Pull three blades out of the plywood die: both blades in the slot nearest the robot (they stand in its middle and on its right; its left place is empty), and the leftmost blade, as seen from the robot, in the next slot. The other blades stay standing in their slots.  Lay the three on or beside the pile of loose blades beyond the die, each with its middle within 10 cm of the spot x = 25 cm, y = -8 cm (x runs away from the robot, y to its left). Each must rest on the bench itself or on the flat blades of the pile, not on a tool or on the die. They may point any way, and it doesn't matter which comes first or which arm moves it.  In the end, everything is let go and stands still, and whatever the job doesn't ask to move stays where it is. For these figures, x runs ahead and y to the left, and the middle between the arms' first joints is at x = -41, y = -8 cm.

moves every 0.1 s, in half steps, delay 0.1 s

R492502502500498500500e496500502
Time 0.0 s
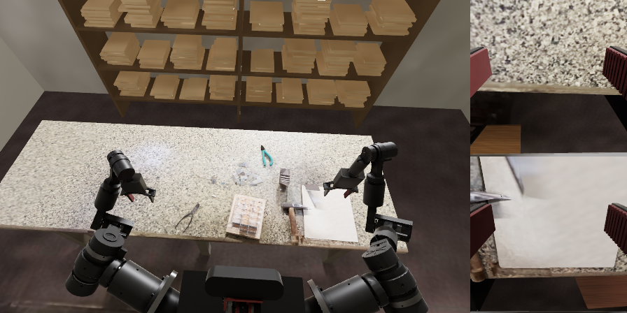C556 R628776376499600500600501491087e649745329 L397778368498600497600502498087e371749332

R474508505498492502500e488502505
R445514511496484506500e474502509
R411520515497474510500e459504516
R385524514497466510500e447502519
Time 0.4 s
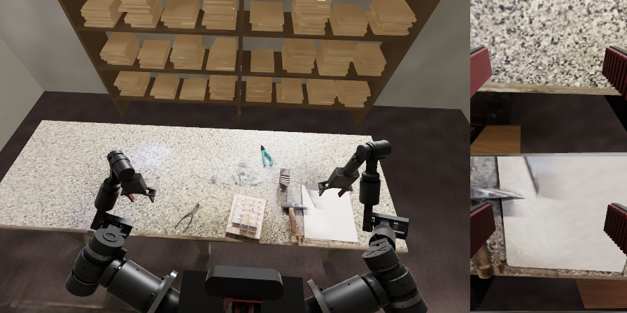C556 R616778378494600498600506502087e644745332 L397778368498600497600502498087e371749332

R360524512497462512500e437500523
R340522505497456512500e427494526
R325522494497450510500e417490527
R315518480499446510500e413484527
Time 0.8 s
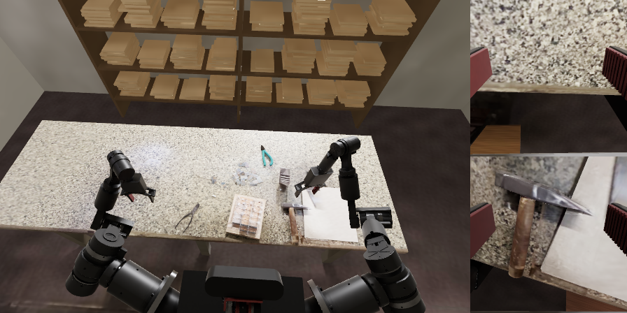C556 R584783379486599492593515533087e630743336 L397778368498600497600502498087e371749332

R312516468498444508500e409476525
R317514456502444504500e407470523
R327512445506444502500e409466519
R340514439508444500500e411462515
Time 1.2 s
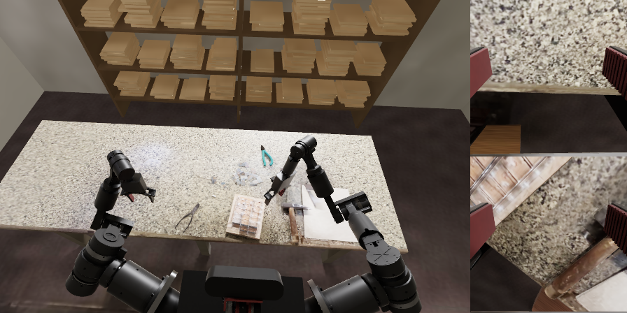C556 R545786371486598487571519568087e611738341 L397778368498600497600502498087e371749332

R358516436510446495500e414458511
R382518438512450493500e420456506
R403518443512454493500e430458504
R425520452514460491500e440460501
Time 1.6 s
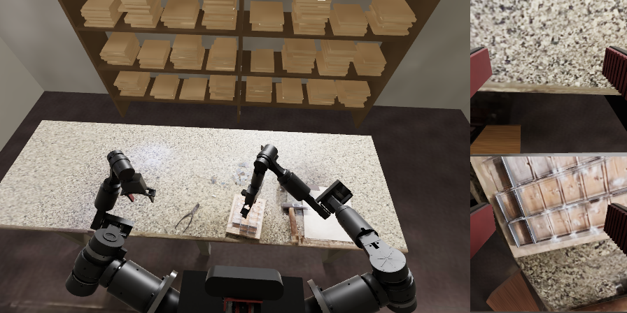C556 R519789358493599491542511590087e595730343 L397778368498600497600502498087e371749332

R442520463514466491500e448464499
R459518474512474493500e460472498
R473512483510482495500e472480498
R488508493506488496500e484488499
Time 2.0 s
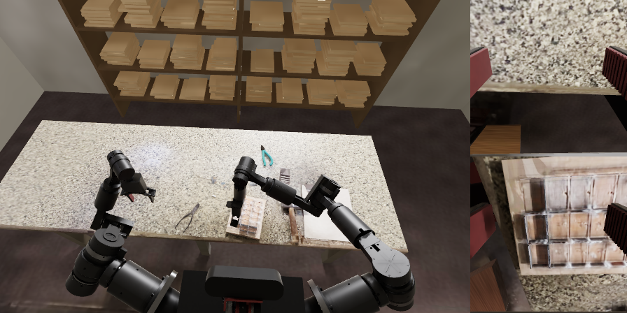C556 R509792352499600498524502597087e586724343 L397778368498600497600502498087e371749332

R496504498e494494500
hold
R502504502
R504504502
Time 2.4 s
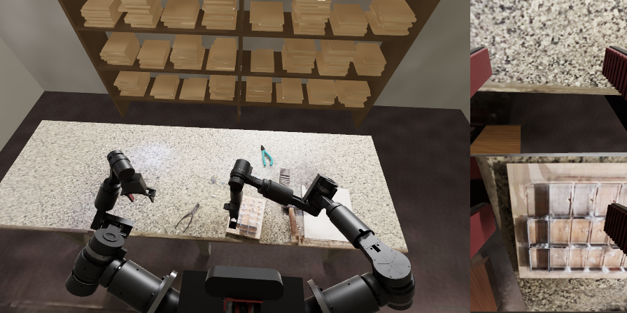C556 R508792352500600499522501598087e584722342 L397778368498600497600502498087e371749332

R504502500
hold
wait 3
R502512500500502500460
R502524498500502500460
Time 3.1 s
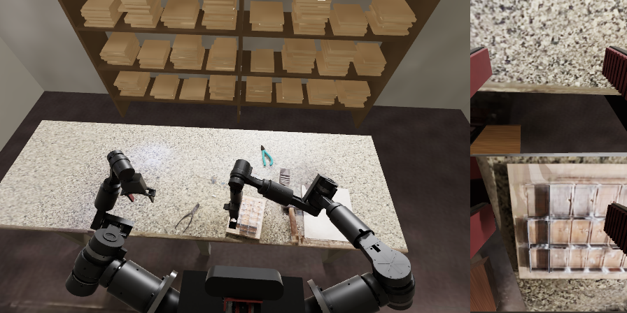C556 R508793352500600499521501598078e585723342 L397778368498600497600502498087e371749332

R504524498500500500460
R502520498500500500462
R500520500500500500482
R502520500500500500495
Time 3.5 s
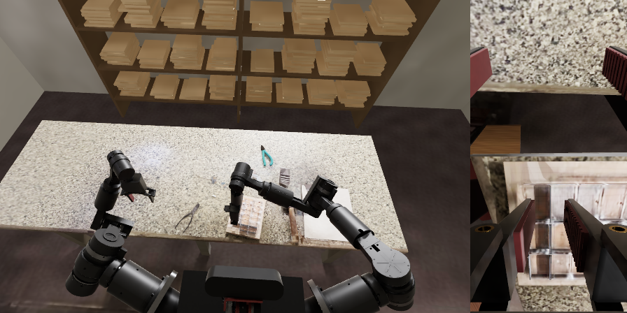C556 R509797352500600499522501598017e585725342 L397778368498600497600502498087e371749332

R502518500
R500516500
R500514500
R500512500
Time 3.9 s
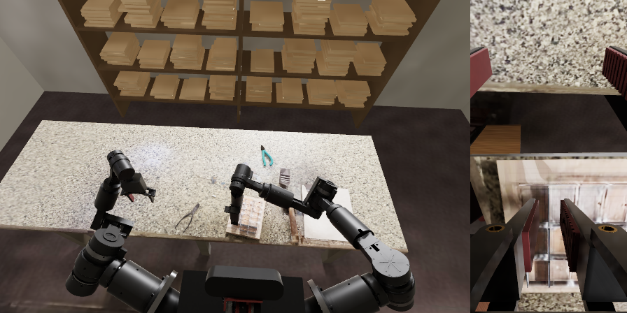C556 R509801352500600499522501598018e586726341 L397778368498600497600502498087e371749332

R500512500
R500510500
R500510500
R500508500
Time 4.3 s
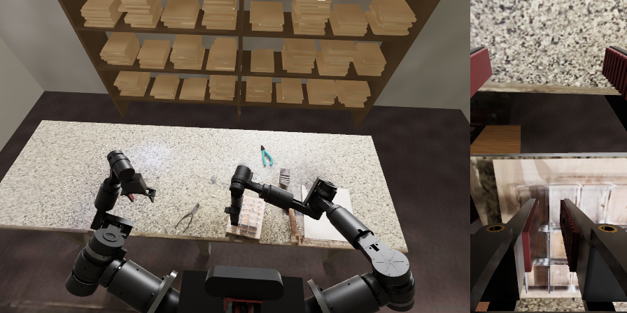C556 R509803352500600499522501598018e586727341 L397778368498600497600502498087e371749332

R502508500
R500506500
R500506500
R500506500
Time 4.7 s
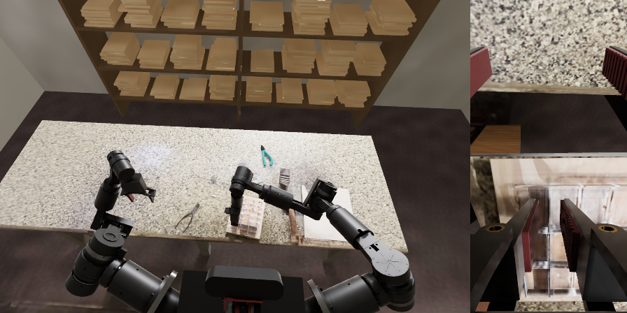C556 R509804352500600499522501597018e586728341 L397778368498600497600502498087e371749332

R500506500
R500504500
R500504500
R500504500
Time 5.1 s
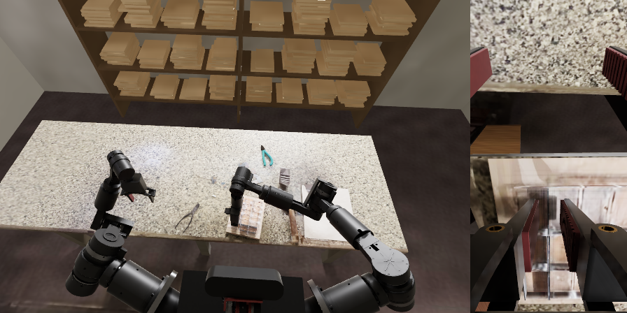C556 R509805352500600499522501597018e587728340 L397778368498600497600502498087e371749332

R500506500
R500506500
R500506500e504494506
R500506500e504492506
